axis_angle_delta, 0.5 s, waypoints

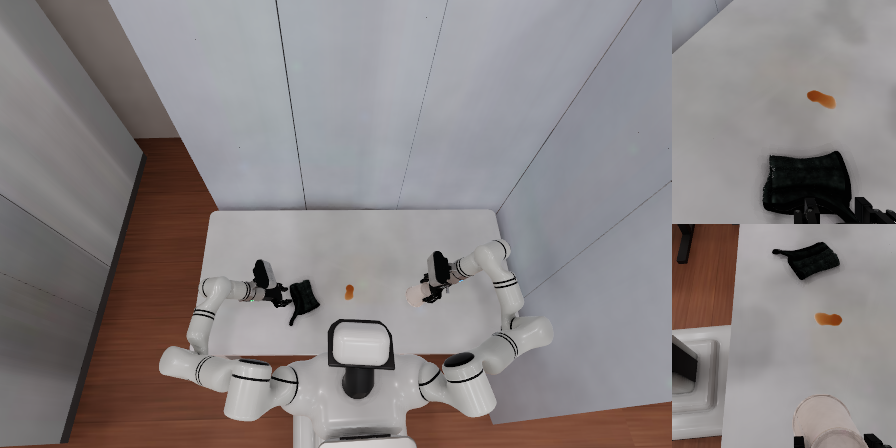R 308 -253 211, 1 34 -94, 100 -2 0, 54. L 330 222 120, 18 -53 -83, -94 -35 1, 41. Camera -88 43 1398, 48 0 -88, -2 -100 -1

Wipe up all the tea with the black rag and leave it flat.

right position: 0.5 -5.2 -1.5; rotation: -1.00 -0.01 0.07 19.8; gripper: 4.3
left position: 0.5 0.4 -0.3; rotation: 0.98 0.00 0.19 2.5; gripper: 4.2
